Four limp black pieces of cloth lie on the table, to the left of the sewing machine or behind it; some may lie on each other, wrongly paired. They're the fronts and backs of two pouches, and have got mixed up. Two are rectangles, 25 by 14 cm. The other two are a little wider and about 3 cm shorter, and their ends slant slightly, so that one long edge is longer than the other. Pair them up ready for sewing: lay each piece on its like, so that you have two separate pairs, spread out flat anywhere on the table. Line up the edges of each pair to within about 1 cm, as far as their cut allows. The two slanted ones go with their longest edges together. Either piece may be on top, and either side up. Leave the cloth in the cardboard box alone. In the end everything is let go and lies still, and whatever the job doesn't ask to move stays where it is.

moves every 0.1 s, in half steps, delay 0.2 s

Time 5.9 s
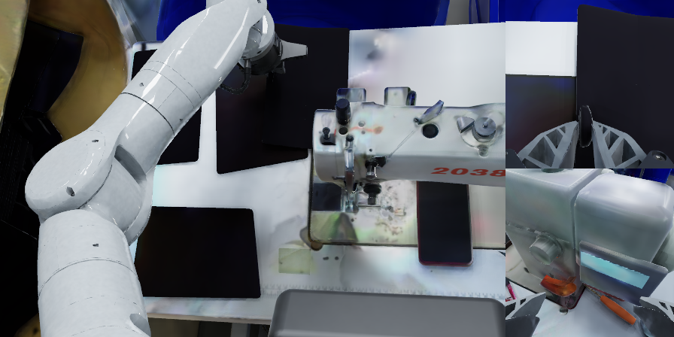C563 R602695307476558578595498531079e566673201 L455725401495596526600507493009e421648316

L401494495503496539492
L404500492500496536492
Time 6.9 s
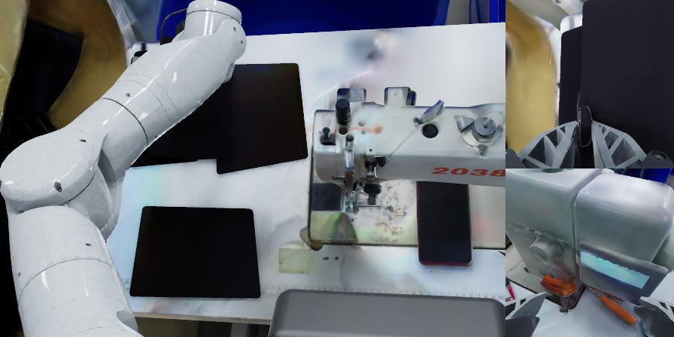C563 R602695307476558578595498531079e566673201 L405727398441576527579561500009e415645314

L445522493
L461518496
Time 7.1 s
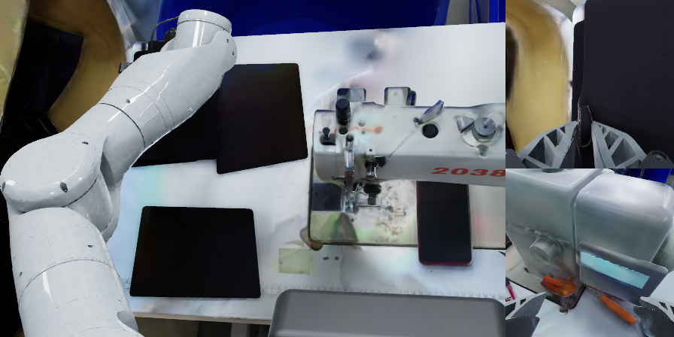C563 R602695307476558578595498531079e566673201 L400728398440575526578563500009e415646314

L471512495e497488502
L485508497e498488504
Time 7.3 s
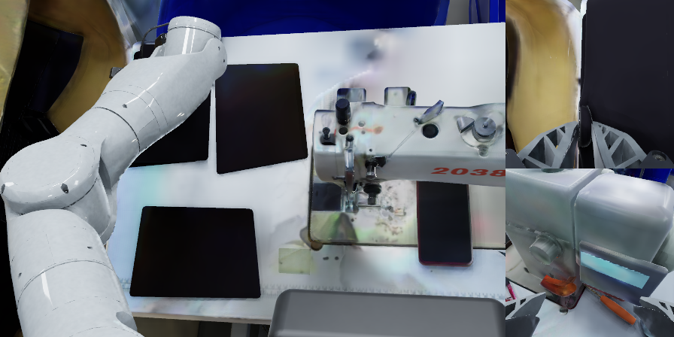C563 R602695307476558578595498531079e566673201 L396730398439575526578563500009e414646314

L490498500
hold
